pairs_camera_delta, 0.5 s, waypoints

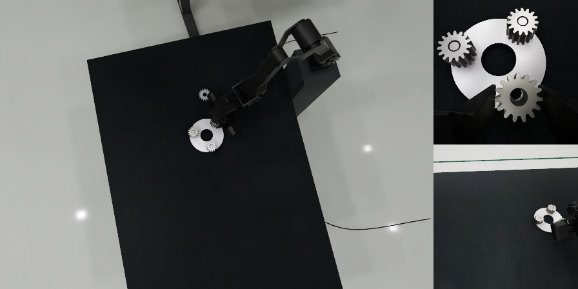R -2 -87 1158, -50 39 77, -48 -87 14, 37. Camera 1185, 0 -16 -99

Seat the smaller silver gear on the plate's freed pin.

position x=-1 y=+2 z=+5 rotation rx=+0.1 ry=+0.2 rz=+0.0 grip=-37
